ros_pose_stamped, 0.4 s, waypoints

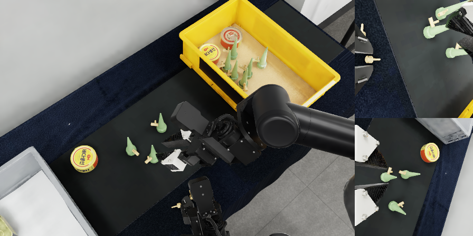R 513 -2 111, 54 23 -81, 39 -92 0, 31. L 383 2 14, 60 -24 -76, -38 -93 0, 21. Camera 172 233 1117, 35 -29 -89, -64 -77 0
right_pose: {position: {x: 0.5127, y: -0.0020, z: 0.1109}, orientation: {x: -0.933, y: -0.189, z: -0.301, w: 0.062}}
right_gripper: {position: 0.0314}
left_pose: {position: {x: 0.3829, y: 0.0022, z: 0.0139}, orientation: {x: 0.922, y: -0.180, z: 0.336, w: 0.066}}
left_gripper: {position: 0.0209}

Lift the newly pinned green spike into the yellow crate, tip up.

right_pose: {position: {x: 0.5127, y: -0.0019, z: 0.1108}, orientation: {x: -0.932, y: -0.189, z: -0.302, w: 0.062}}
right_gripper: {position: 0.0323}
left_pose: {position: {x: 0.3820, y: 0.0033, z: 0.0189}, orientation: {x: 0.922, y: -0.180, z: 0.336, w: 0.066}}
left_gripper: {position: 0.0039}
